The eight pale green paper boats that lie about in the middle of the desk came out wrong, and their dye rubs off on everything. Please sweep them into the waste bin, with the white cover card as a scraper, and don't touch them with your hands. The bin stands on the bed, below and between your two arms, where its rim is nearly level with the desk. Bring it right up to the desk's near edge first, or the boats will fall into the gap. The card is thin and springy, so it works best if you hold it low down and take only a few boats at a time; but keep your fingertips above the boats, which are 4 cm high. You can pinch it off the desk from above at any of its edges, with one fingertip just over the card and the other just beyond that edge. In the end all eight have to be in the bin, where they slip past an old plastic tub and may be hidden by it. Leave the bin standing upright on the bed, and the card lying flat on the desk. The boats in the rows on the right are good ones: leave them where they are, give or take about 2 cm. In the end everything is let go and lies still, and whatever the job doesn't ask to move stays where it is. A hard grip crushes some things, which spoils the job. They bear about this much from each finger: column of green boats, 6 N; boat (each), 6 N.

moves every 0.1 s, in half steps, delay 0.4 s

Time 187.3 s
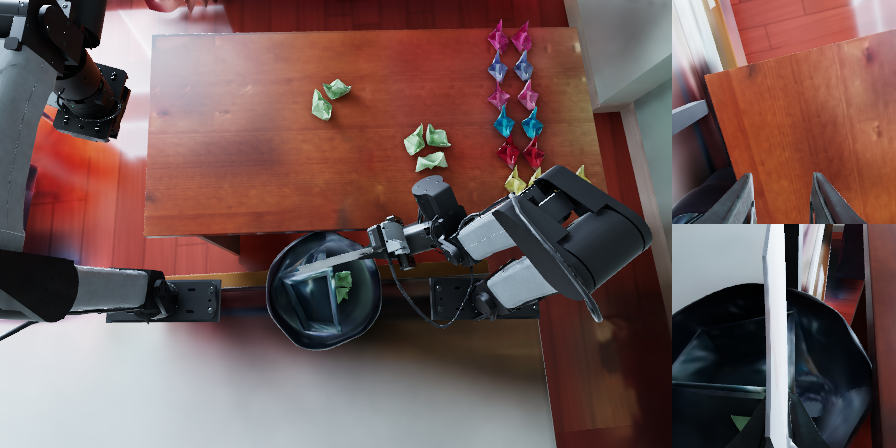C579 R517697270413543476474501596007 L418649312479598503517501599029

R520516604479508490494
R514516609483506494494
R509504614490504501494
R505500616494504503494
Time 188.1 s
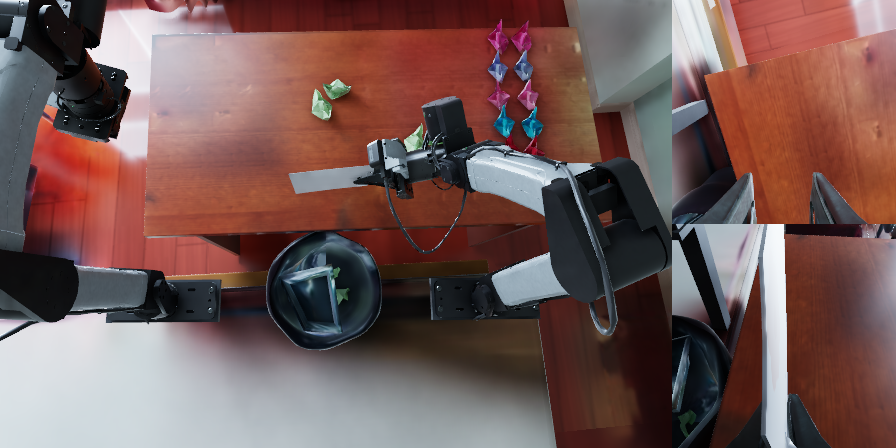C579 R515683306411544491488497599007 L418649312479598503517501599029

R504506622491508505494
R504508622489508505494
R504508622488508503494
R504510622486510504494
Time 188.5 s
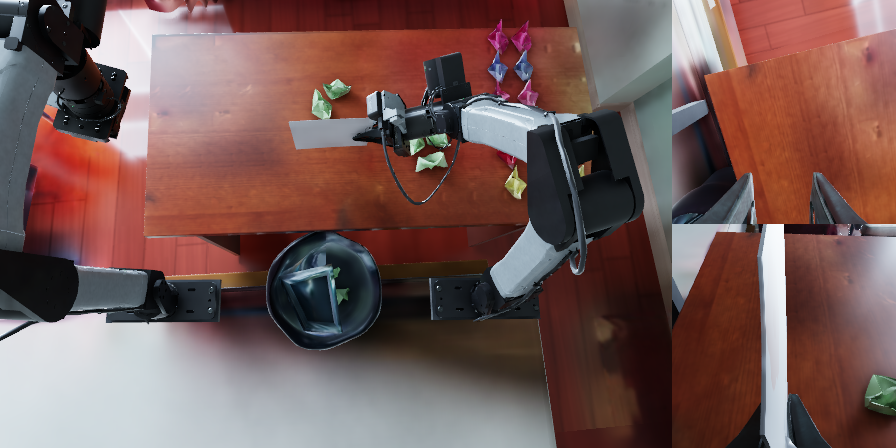C579 R514683328410544497494496600007 L418649312479598503517501599029

R505514614484510504494
R506520608484510504494
R509524594482510502494
R510526583482510502494
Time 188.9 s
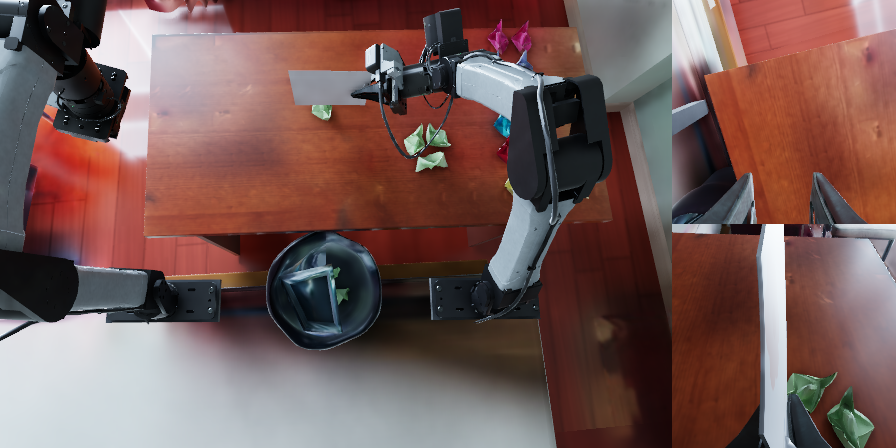C579 R514682351410544502499493600007 L418649312479598503517501599029

R510528567482508502494
R510530555484506500494
R512530539484506500494
R513532527484504500494
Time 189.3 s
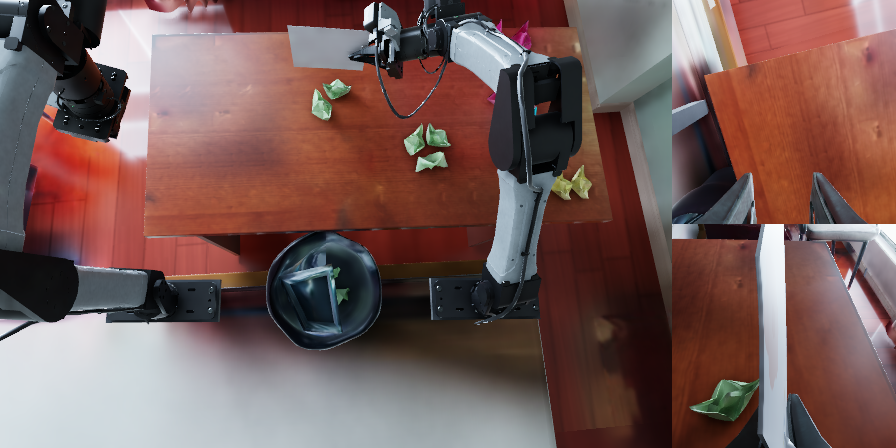C579 R513681370410542507504493600007 L418649312479598503517501599029

R515532512486504500494
R515532506488504499494
R514530502488502499494
R514532502488502499494
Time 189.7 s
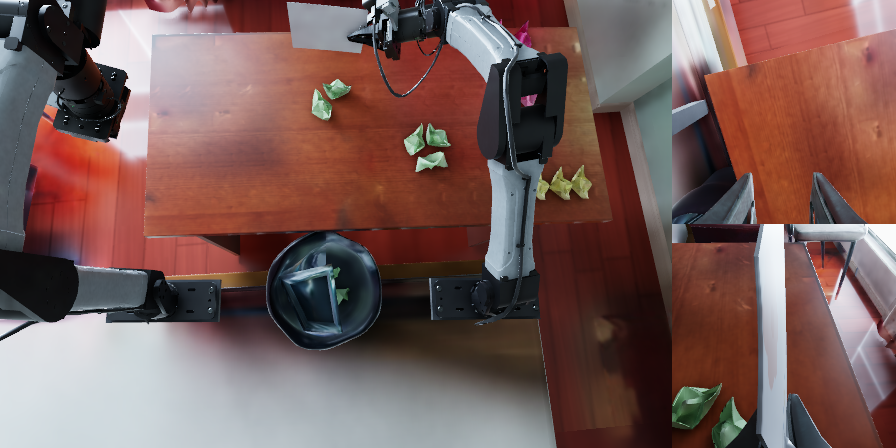C579 R512681378409542509507494600007 L418649312479598503517501599029

R514530502490502499494
R515530504490502499494
R512526503492502499494
R508516501
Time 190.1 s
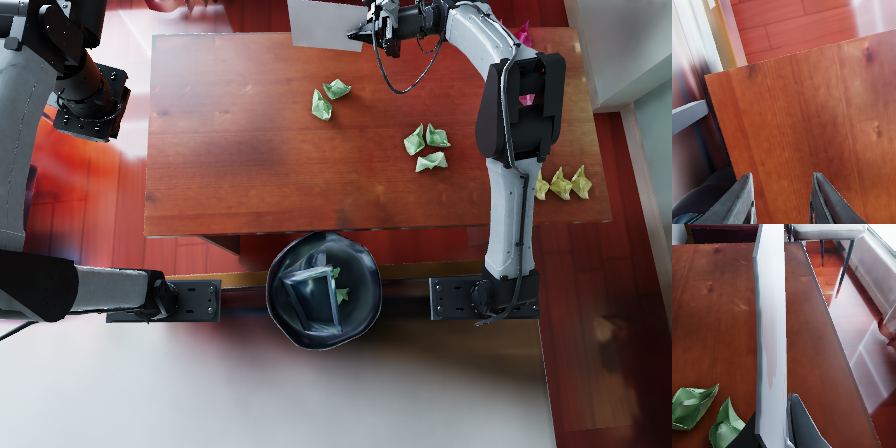C579 R512681380410542509507495600007 L418649312479598503517501599029

hold
R498496500
R496496500
R496496500
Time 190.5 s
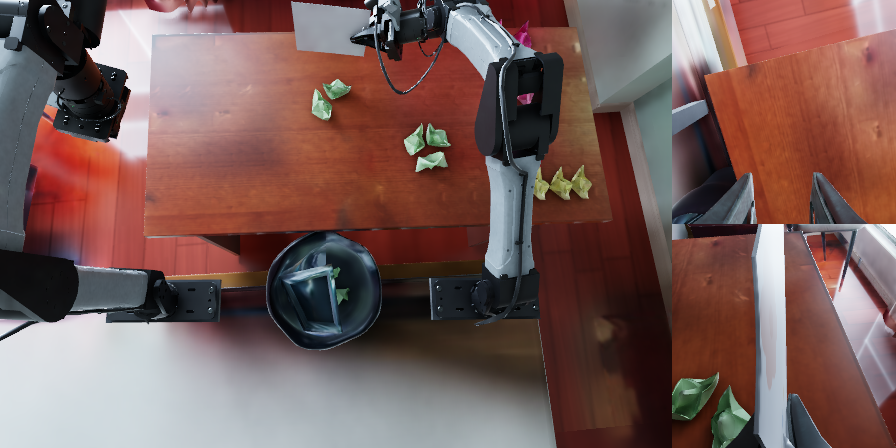C579 R514685380410543508509500600007 L418649312479598503517501599029

hold
hold
R496526498
R496554498
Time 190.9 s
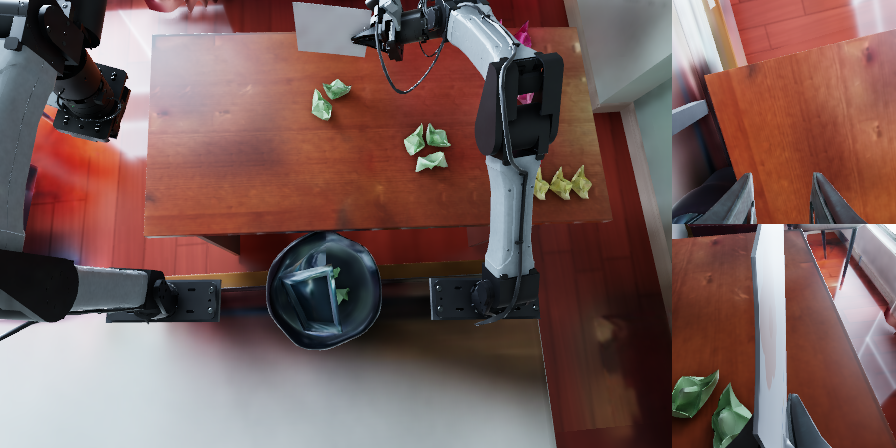C579 R514685380410543508509500600007 L418649312479598503517501599029

R496580496
R497598492500498502494
R493576455
R489544423502496502494
R488508399504496504494
R483480403512498499494
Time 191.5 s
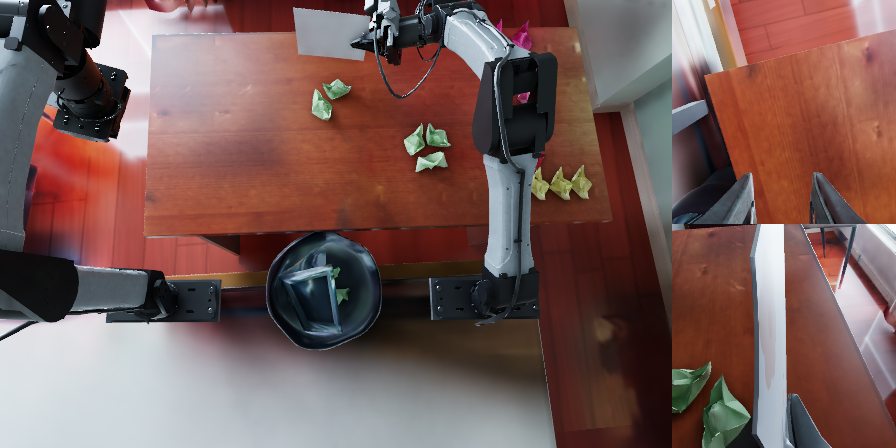C579 R514692380410543508509500600007 L418649312479598503517501599029

R479464408516496500494
R480456412518496500494
R482462410516498500494
R485472405514498500494
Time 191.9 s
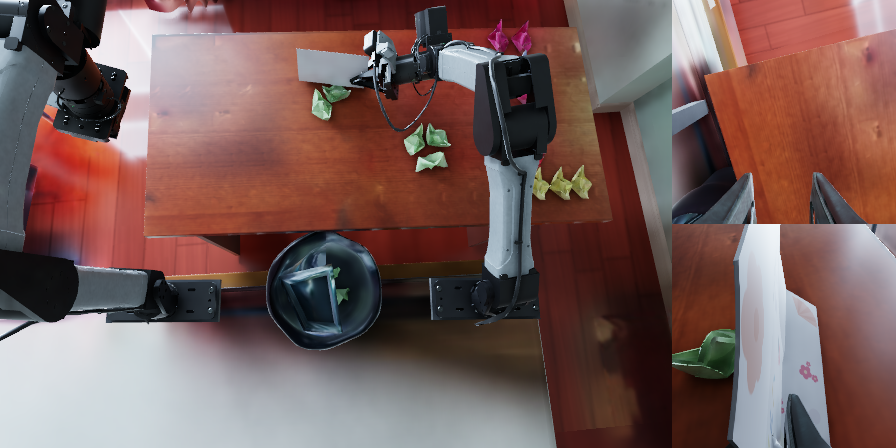C579 R515704366409542503507508599007 L418649312479598503517501599029

R487476403514498500494
R487476405514500500494
R490474411514500500494
R488474415512500501494
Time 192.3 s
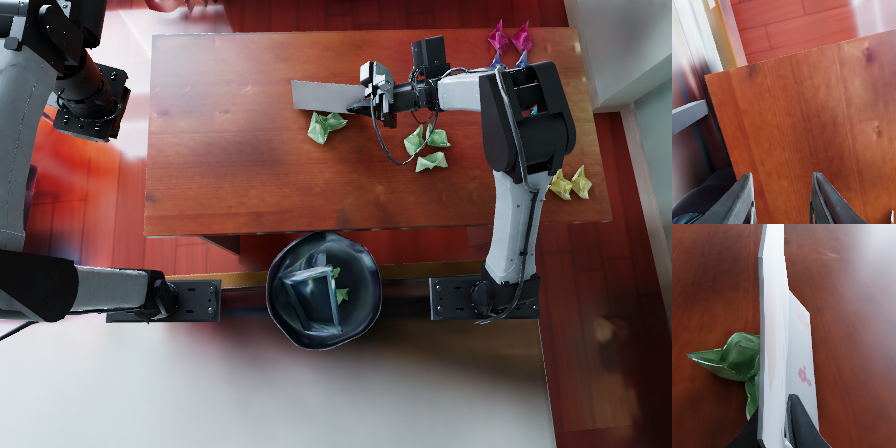C579 R512702348409542500503506600007 L418649312479598503517501599029

R490476429512500501494
R493478436512502501494
R494480450512502501494
R495480460512502501494
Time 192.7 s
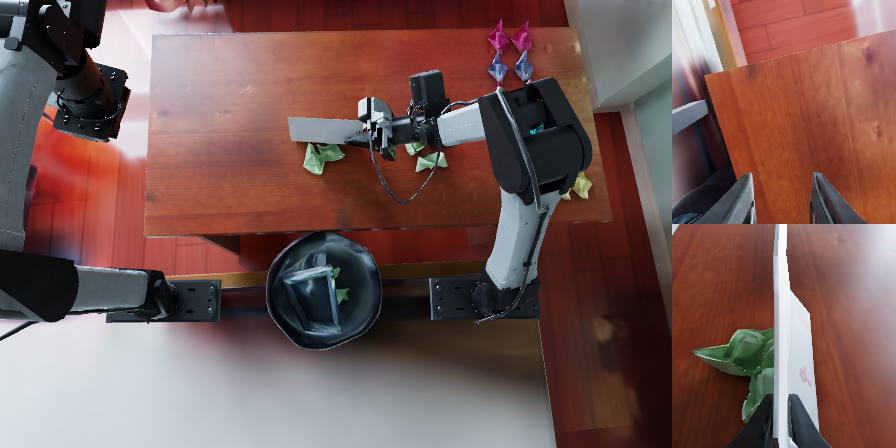C579 R511702330409542498500505600007 L418649312479598503517501599029

R495480474510502501494
R496480482510504499494
R497482490508504499494
R498484496508504499494
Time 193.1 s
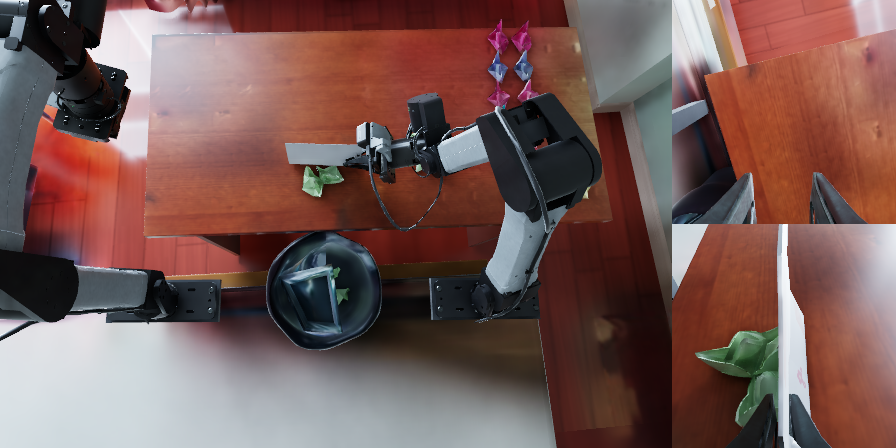C579 R511701318409542497499505600007 L418649312479598503517501599029

R498486500508504499494
R498486500508502499494
R498486498508502499494
R498486498508502499494
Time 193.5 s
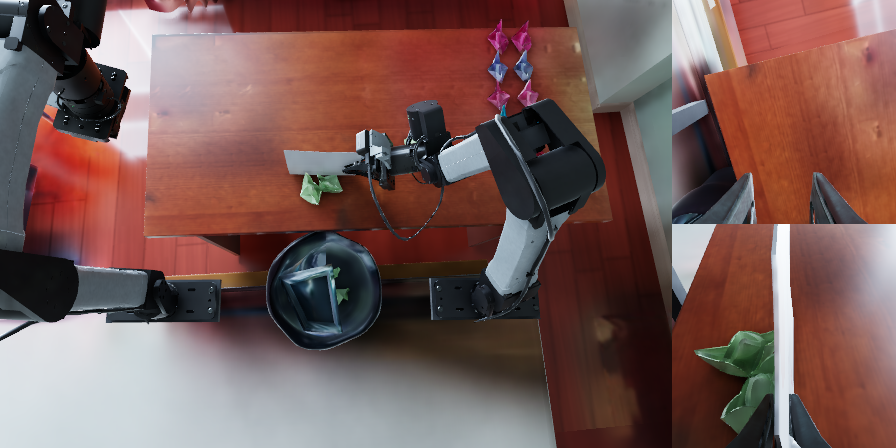C579 R510701315409542497499503600007 L418649312479598503517501599029

R498488498506502501494
R500492502
hold
hold
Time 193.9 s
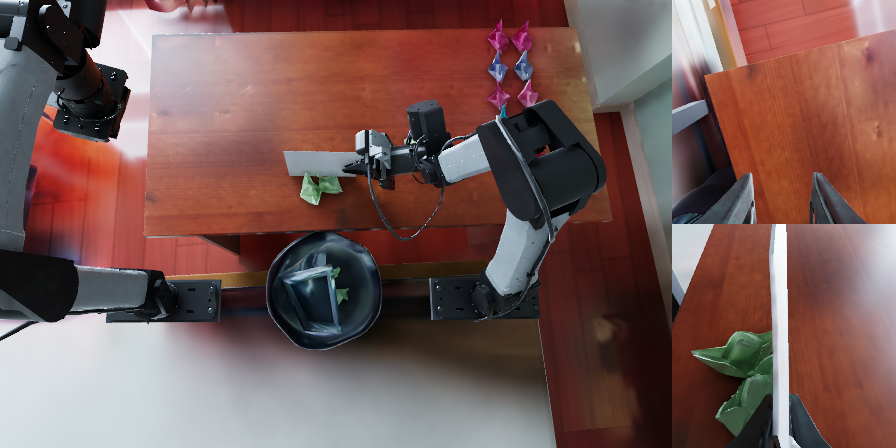C579 R510700315409542498499502600007 L418649312479598503517501599029

hold
hold
hold
R502500464500496498494
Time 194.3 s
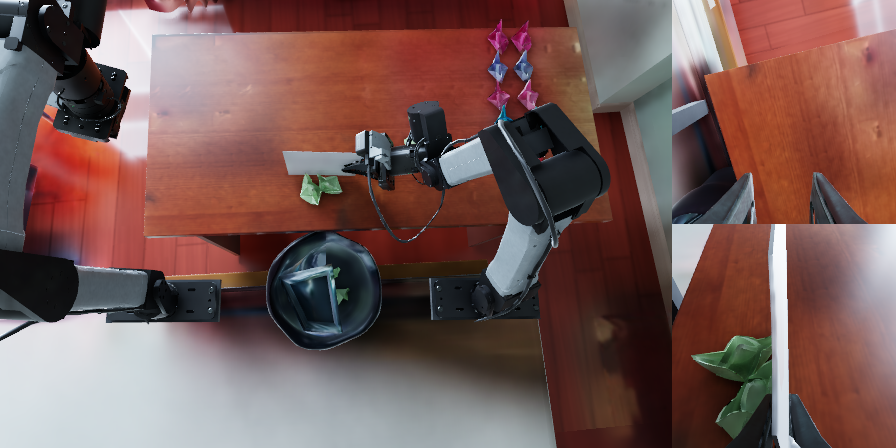C579 R510699315409542500500500600007 L418649312479598503517501599029

R504498427500492498494
R505498399500488498494
R502498395500488500494
R501500401502492502494
R501498401
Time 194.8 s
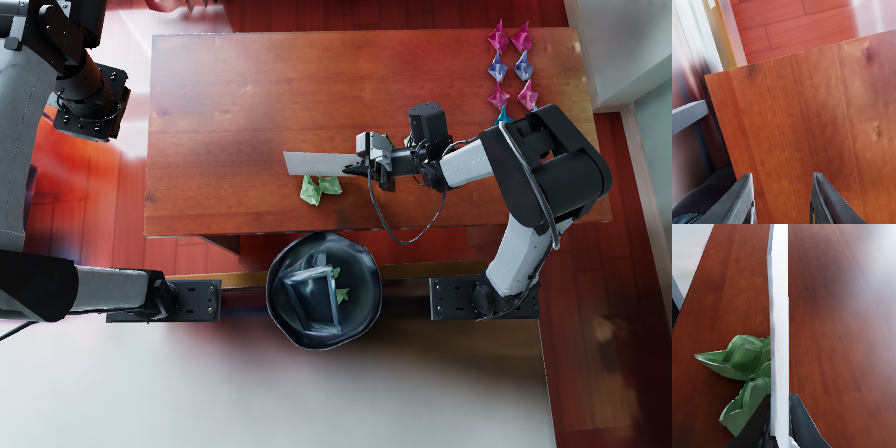C579 R511699312409542499499500600007 L418649312478598503517501599029

R499496403504496504494
R498490412506496503494
R497488418507492505494
R497488418507490505494
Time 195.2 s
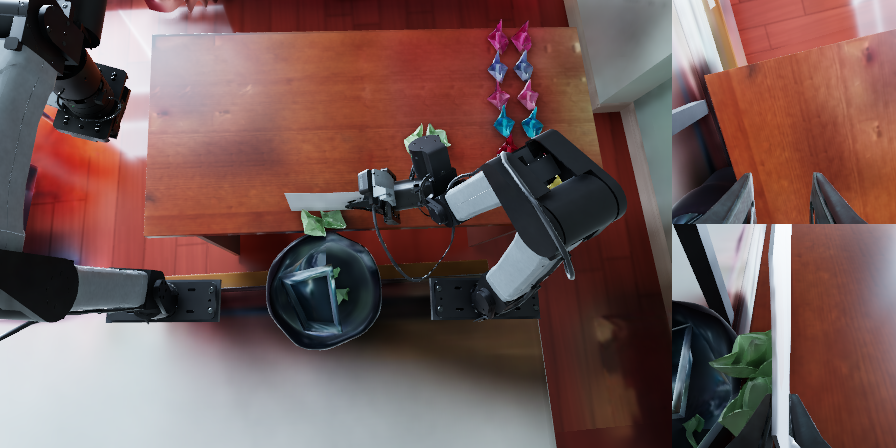C579 R512699293410544492492502600007 L418649312478598503517501599029

R493466458507494505494
R490444499507500505494
R486418538507506505494
R495424543496508496494
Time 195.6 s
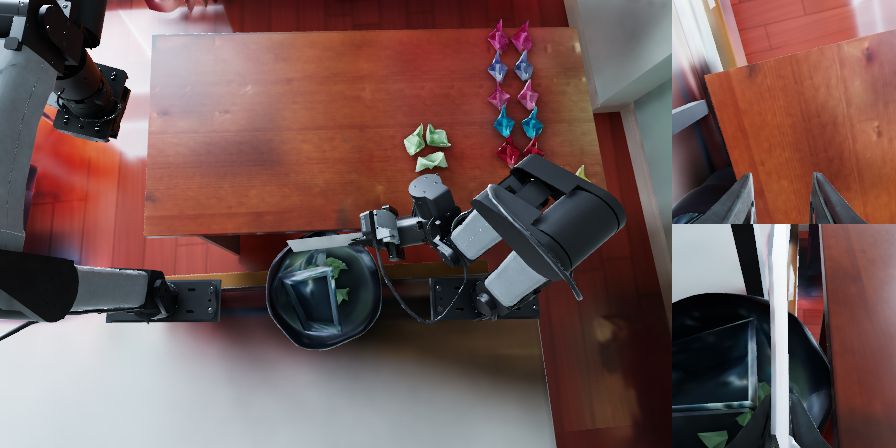C579 R514700274411544486486503599007 L418649312478598503517501599029

R504460570485520488494
R506492592478532484494
R512520609476544485494
R514520621483554488494
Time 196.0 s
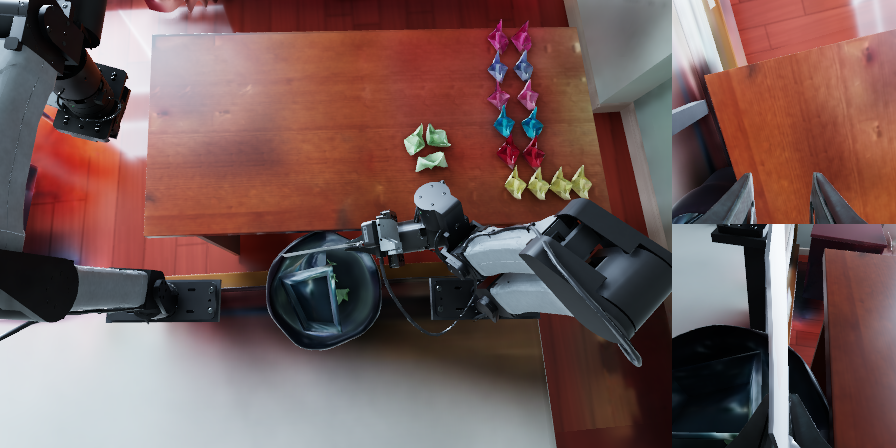C579 R511686273408537489485491598007 L418649312478598503517501599029

R520512623489564493494
R524498622498568498494
R533492615500572502494
R544492608500574502494
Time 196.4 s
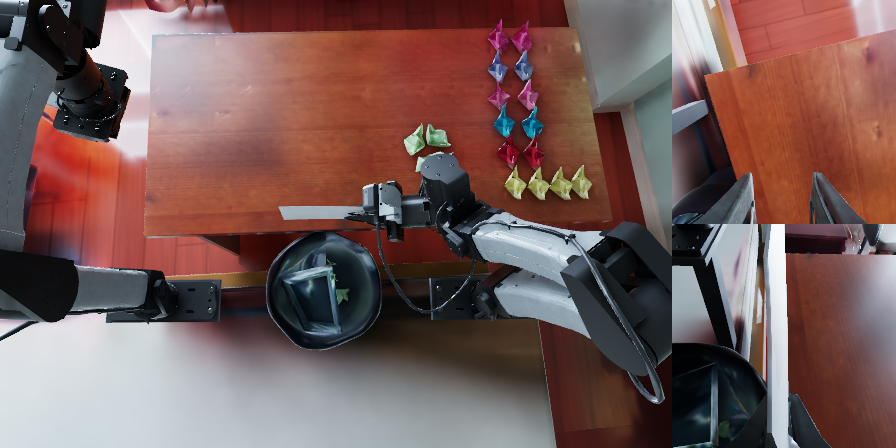C579 R511682288408540502501497600007 L418649312478598503517501599029

R557496594500576502494
R564498585500578502494
R571492578502580502494
R575484574504580504494
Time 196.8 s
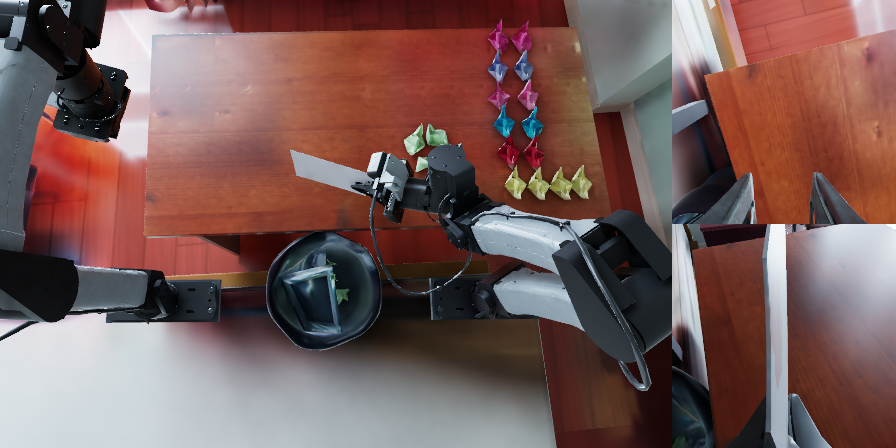C579 R515683303414543529532500595007 L418649312478598503517501599029

R580482567504580504494
R583486557504578504494
R586490547504578502494
R591494538502580502494
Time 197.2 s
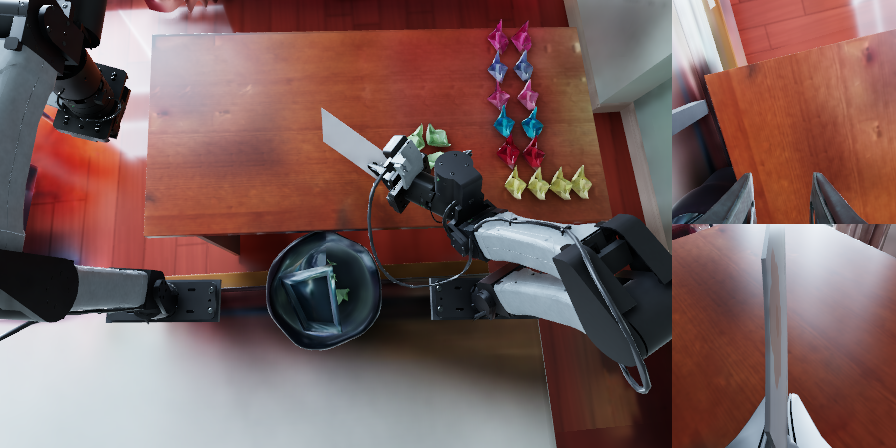C579 R524684313431544557563501577007 L418649312478598503517501599029

R596496529502580502494
R603500522500582500494
R610508514498582498494
R613510505498582498494
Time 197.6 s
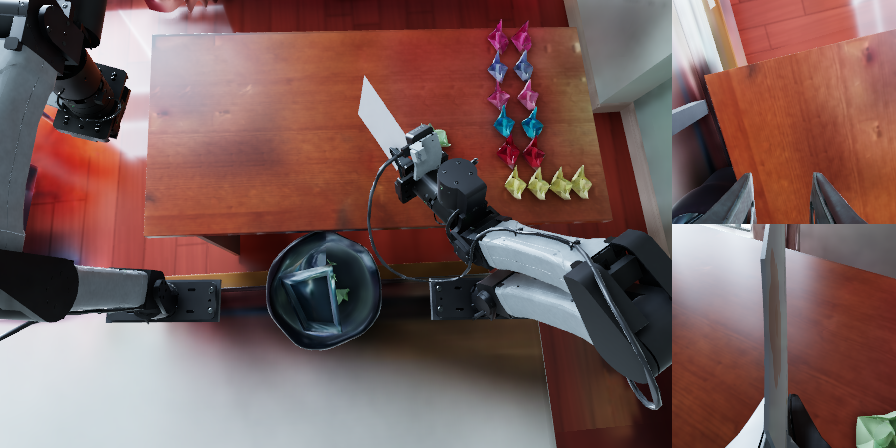C579 R533682319451543576584500554007 L418649312478598503517501599029

R615512499498578498494
R614512491498574496494
R607512488500566496494
R601510486500562496494
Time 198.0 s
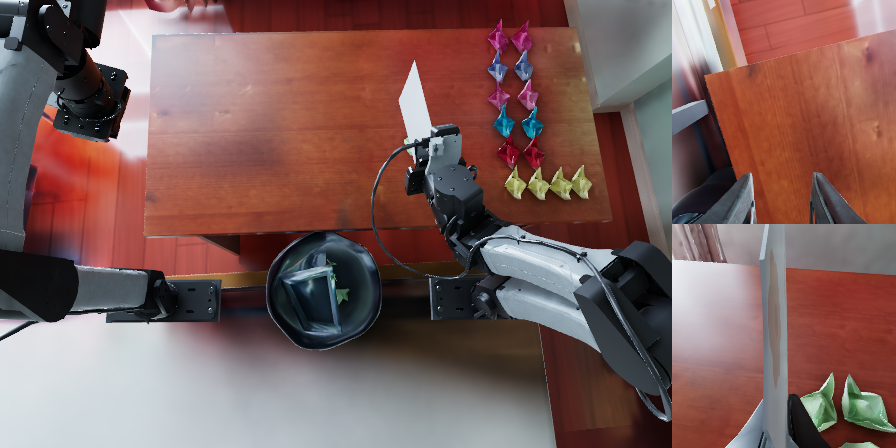C579 R547681322484542590599502517007 L418649312478598503517501599029

R589510486500552496494
R579508487500546496494
R561504489501536494494
R549504490501528494494
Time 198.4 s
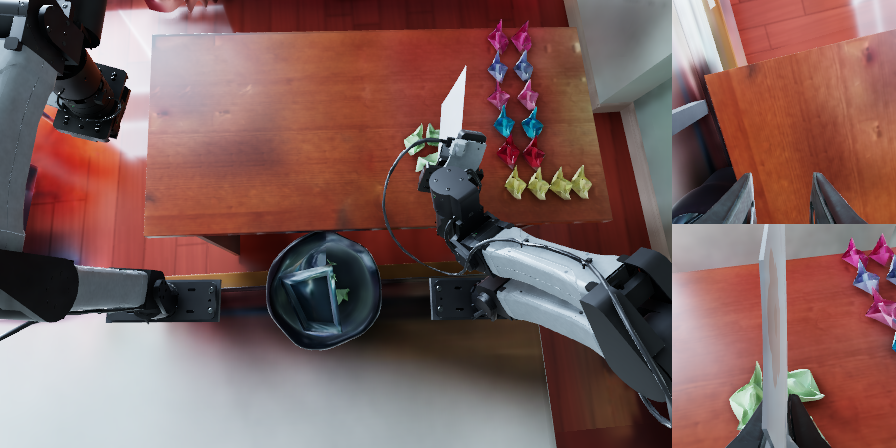C579 R560683321512543590599502486007 L418649312478598503517501599029

R536500494501520494494
R528502495499514494494
R522502496497512494494
R520502498497510492494
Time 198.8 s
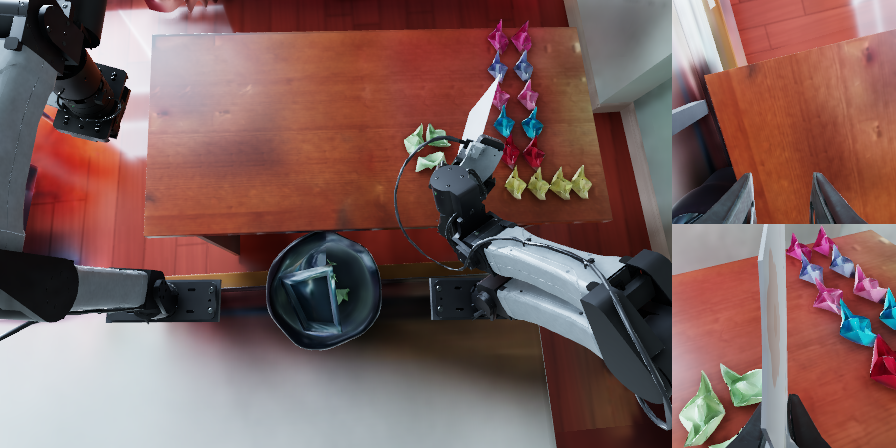C579 R569684319528543586595502468007 L418649312478598503517501599029

R520500498499510492494
R518498500499508494494
R514498500499506494494
R508500501500504496494
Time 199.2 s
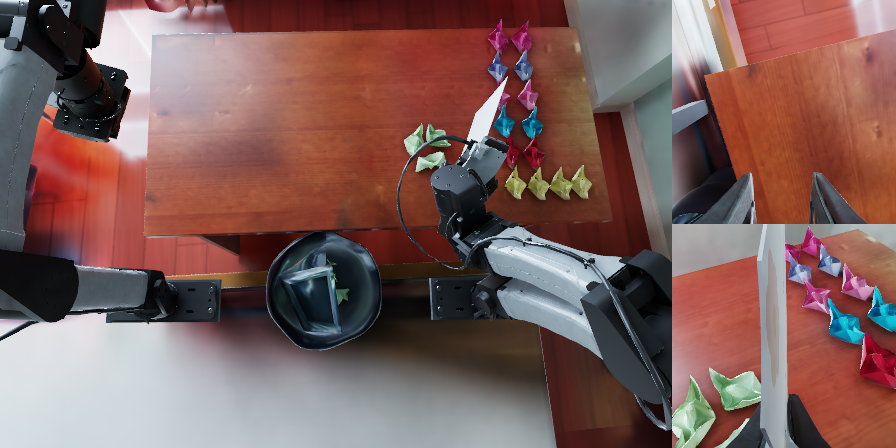C579 R571684319531543585593503464007 L418649312478598503517501599029

hold
hold
hold
R496496502
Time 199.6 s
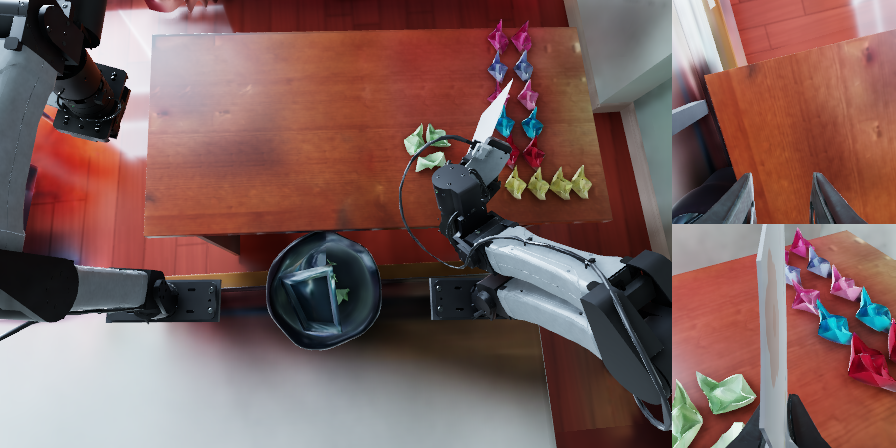C579 R573684318535542584592501461007 L418649312478598503517501599029

R496498502
R496498502
R496498502
R496496502
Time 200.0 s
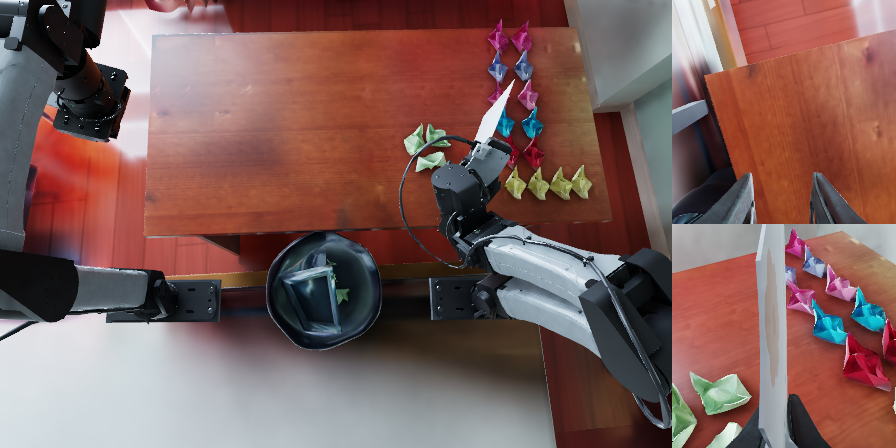C579 R573684318536542583592500460007 L418649312478598503517501599029

R496496502
R498498502
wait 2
R498520500
R498540500
R500558498
R502558496
R496548500507498505494
R489538505511498507494
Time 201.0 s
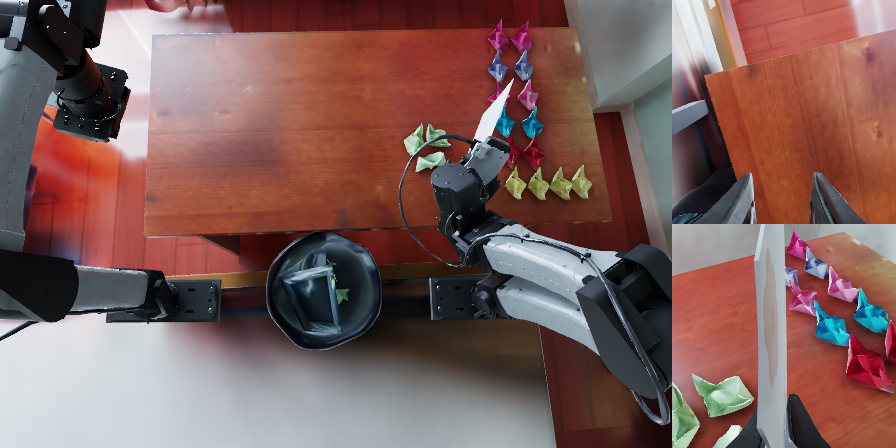C579 R573685319536542583592500460007 L418649312478598503517501599029

R455518511513488509494
R425500517513480509494
R402486521511472509494
R400488521507472507494
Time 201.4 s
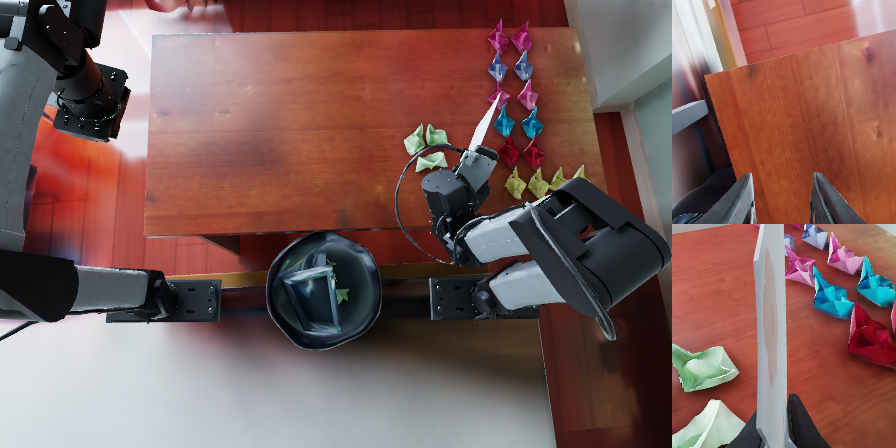C579 R573696318537545581592495461007 L418649312478598503517501599029

R407500511500470502494
R408510504498468496494
R403514501495462494494
R398512502496456496494
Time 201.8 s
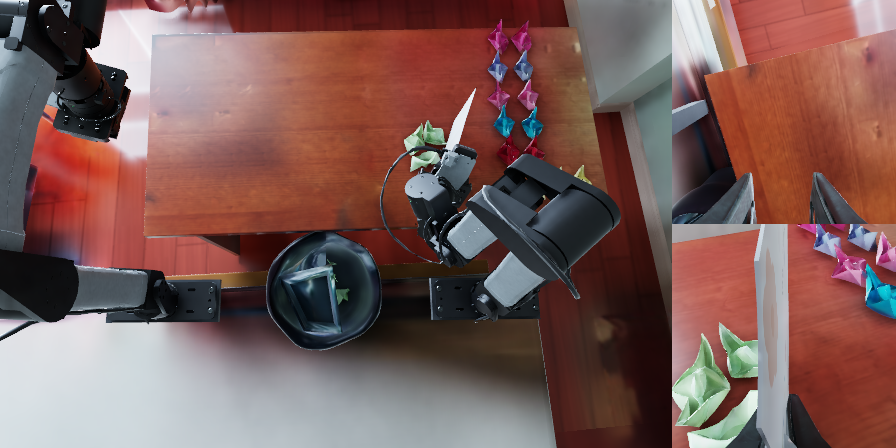C579 R561698321526541587596500471007 L418649312478598503517501599029

R394508502496450496494
R389508501496444496494
R393508496496438496494
R396508492496434498494
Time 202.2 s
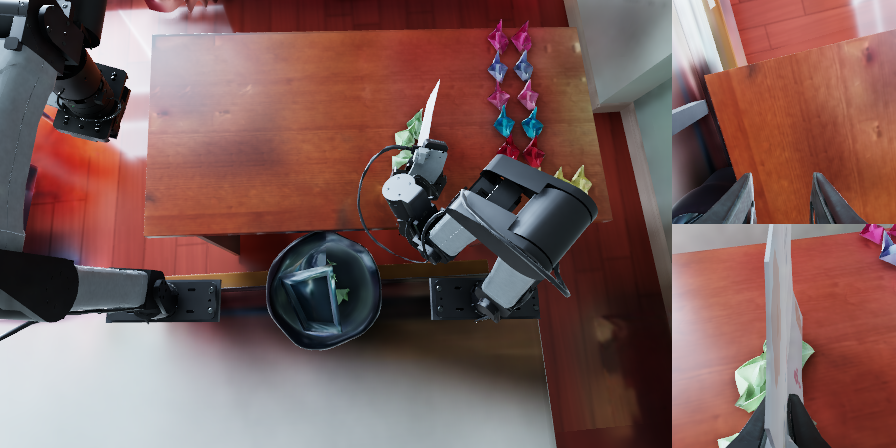C579 R548697324515540591599501484007 L418649312478598503517501599029

R408508486498432498494
R414506486498430498494
R424504483500428498494
R434500483500428500494
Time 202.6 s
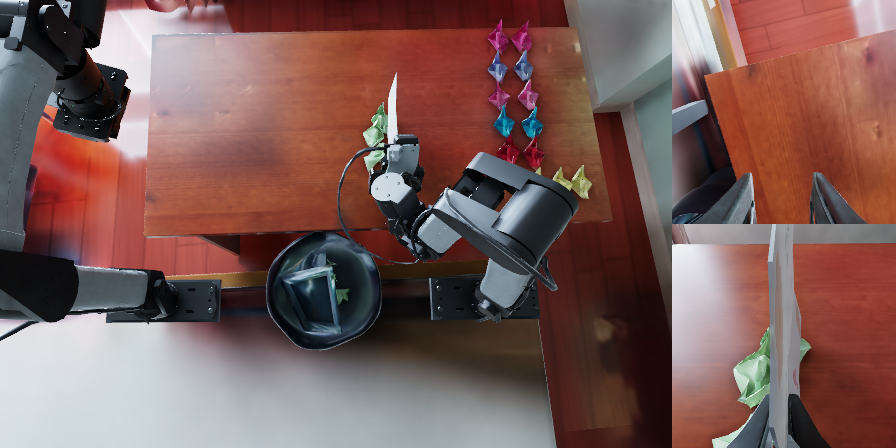C579 R532697326491540591600500509007 L418649312478598503517501599029

R441502479500426500494
R444502472500424500494
R450504465500422500494
R451504461498422500494
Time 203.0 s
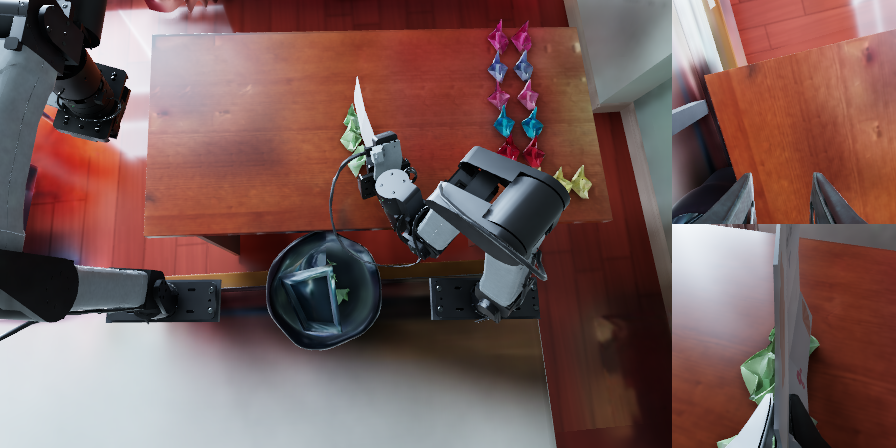C579 R522698325466542584593499538007 L418649312478598503517501599029

R455504459498422500494
R459508454498420498494
R466512448496420498494
R471512443496420496494
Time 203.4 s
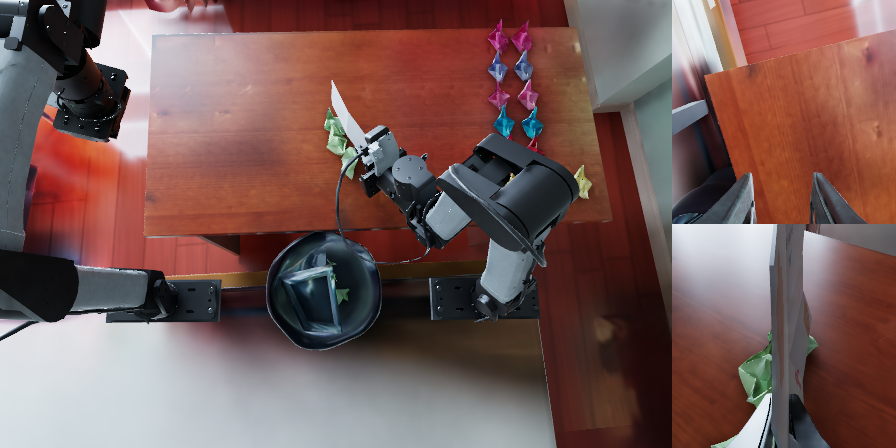C579 R517698325444542571578499563007 L418649312478598503517501599029

R477514436494420497494
R478512434494422499494
R484510431492424499494
R488508429490428501494
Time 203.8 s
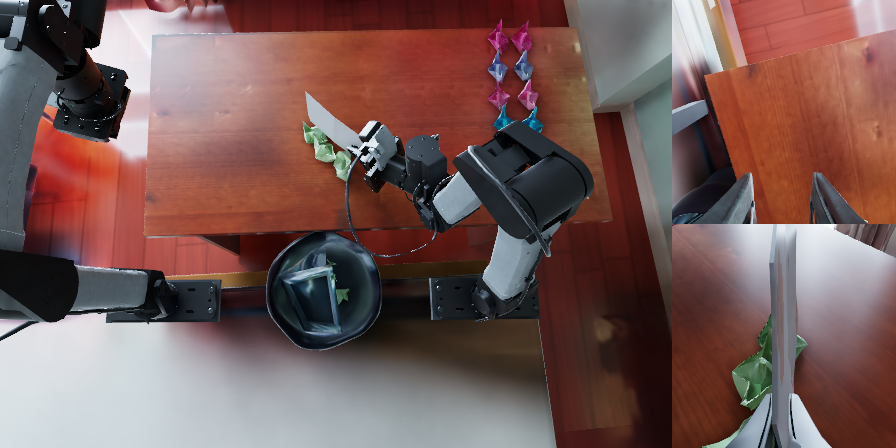C579 R513697325425541552555497583007 L418649312478598503517501599029

R494506430488436501494
R498506430488444501494
R500506434486454502494
R503502439486460504494
